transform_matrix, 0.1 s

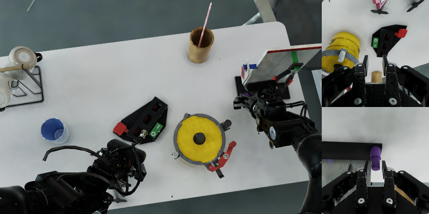R 503 -328 59, 53 0 -85, 0 100 -1, 31. L 326 80 235, 34 -26 -91, 61 80 0, 29. Camera 184 16 1219, 27 -4 -96, -14 -99 0
right matrix: -0.846 0.000 0.534 0.503 -0.003 1.000 -0.004 -0.328 -0.534 -0.006 -0.846 0.059; gripper: 0.031
left matrix: -0.720 0.606 0.338 0.326 0.548 0.796 -0.258 0.080 -0.425 0.000 -0.905 0.235; gripper: 0.029

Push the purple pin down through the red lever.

right gripper: 0.028
left matrix: -0.721 0.605 0.337 0.325 0.548 0.796 -0.257 0.080 -0.424 -0.001 -0.906 0.235; gripper: 0.030
